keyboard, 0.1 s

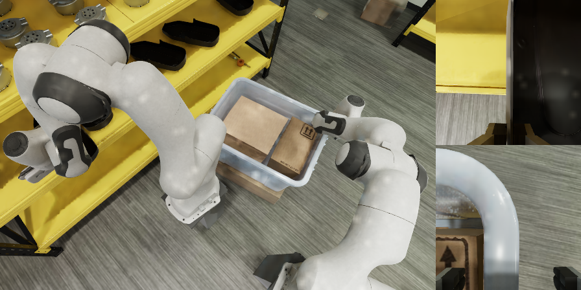R 556 1091 574, 1 100 -1, 86 -1 -51, 78. L -592 867 327, -16 97 17, 70 -1 72, 4. Camera 1377, 0 91 42, 100 0 0

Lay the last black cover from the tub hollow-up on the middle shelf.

L> a15 f3 w16 x4
